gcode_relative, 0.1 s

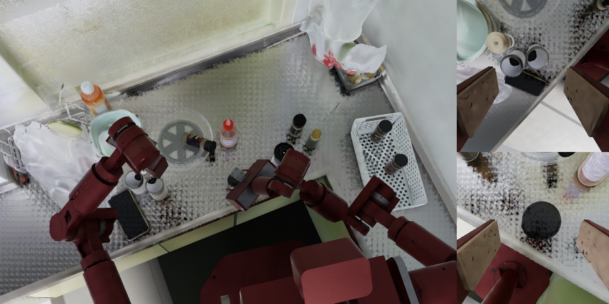R 382 71 132, 34 27 -90, 62 -79 0, 62. L 452 307 256, 0 0 -100, -71 -70 0, 53. Camera 66 167 1497, 29 -6 -96, -22 -98 0

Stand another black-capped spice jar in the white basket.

T1 G91 G1 X3.0 Y3.0 Z-10.2 A0.0 B0.0 C0.0 S62.4
T2 G91 G1 X0.0 Y0.0 Z0.0 A0.0 B0.0 C0.0 S52.0
